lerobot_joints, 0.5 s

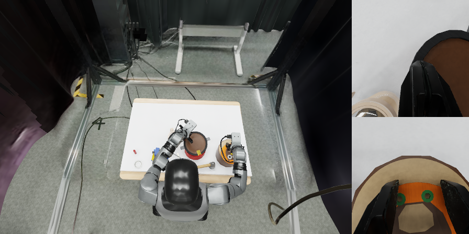R joints -21 -39 -9 5 31 70 7, 328 -297 129, 61 -1 -79, 0 -100 1, 45. L joints -60 -1 -24 33 -9 62 -17, 388 -56 154, 47 -47 -75, -70 -71 0, 0. Camera -124 22 1224, 50 1 -87, 2 -100 0
{"right_j1.pos": -21.3, "right_j2.pos": -39.1, "right_j3.pos": -8.8, "right_j4.pos": 5.4, "right_j5.pos": 30.6, "right_j6.pos": 69.8, "right_j7.pos": 7.2, "right_grip.pos": 55, "left_j1.pos": -59.9, "left_j2.pos": -0.6, "left_j3.pos": -23.9, "left_j4.pos": 32.9, "left_j5.pos": -8.7, "left_j6.pos": 62.0, "left_j7.pos": -17.3, "left_grip.pos": 0}

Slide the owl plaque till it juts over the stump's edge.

{"right_j1.pos": -16.6, "right_j2.pos": -38.6, "right_j3.pos": -11.4, "right_j4.pos": -0.5, "right_j5.pos": 32.2, "right_j6.pos": 72.5, "right_j7.pos": 6.1, "right_grip.pos": 54, "left_j1.pos": -60.4, "left_j2.pos": -0.7, "left_j3.pos": -24.0, "left_j4.pos": 32.6, "left_j5.pos": -8.5, "left_j6.pos": 62.2, "left_j7.pos": -17.0, "left_grip.pos": 0}
